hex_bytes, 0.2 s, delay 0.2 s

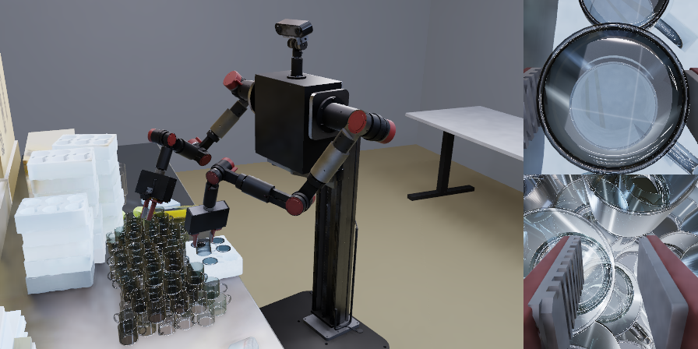R -418 796 1746, -28 87 -41, -83 -1 55, 22. L -208 861 1675, -19 94 30, 87 1 50, 54. Base. Camera 964, 0 34 94, 100 0 0

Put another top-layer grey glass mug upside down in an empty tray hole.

7F17F78217FE808801AE97E280781F7F6866802620800800800
